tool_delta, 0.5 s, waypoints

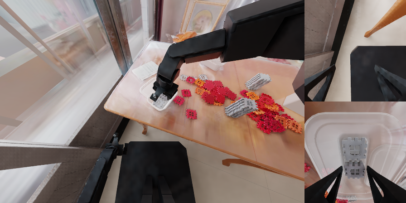R 64 390 265, 0 100 -1, -79 1 61, 62. L -241 716 33, 0 95 30, 100 0 -1, 99. Base. Camera 422, 0 86 50, 100 0 0

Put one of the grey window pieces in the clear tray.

R492508449498501508513 L500500500 B500500500
